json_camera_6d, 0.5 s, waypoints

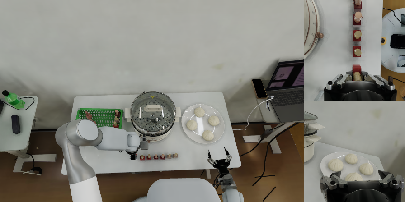R 395 294 1188, -2 -67 75, 97 -21 -16, 90. L -113 355 1257, -1 49 87, 3 87 -49, 21. Camera 1348, 1 -49 -87
{"right": {"position": [0.395, 0.294, 1.188], "rotation": [-0.260, -0.717, -0.647, 0.965, -0.206, -0.161], "gripper": 0.090}, "left": {"position": [-0.113, 0.355, 1.257], "rotation": [0.999, -0.023, 0.028, 0.033, 0.873, -0.486], "gripper": 0.021}}

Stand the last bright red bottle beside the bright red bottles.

{"right": {"position": [0.395, 0.294, 1.188], "rotation": [-0.260, -0.717, -0.647, 0.965, -0.206, -0.161], "gripper": 0.090}, "left": {"position": [-0.110, 0.371, 1.284], "rotation": [0.999, -0.025, 0.029, 0.036, 0.873, -0.486], "gripper": 0.017}}
